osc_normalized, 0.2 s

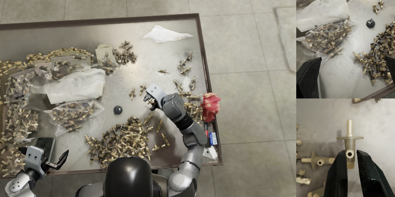R 339 -82 55, 26 40 -88, 70 -70 -11, 12. L 161 272 206, 73 -33 -60, -39 -92 3, 82. Camera 61 -49 985, 31 -1 -95, -7 -100 -1

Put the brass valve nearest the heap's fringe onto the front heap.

[-0.067, 0.062, 0.014, -0.016, -0.005, 0.131, 1.00, 0.000, 0.000, 0.000, 0.000, 0.000, 0.000, -1.00]
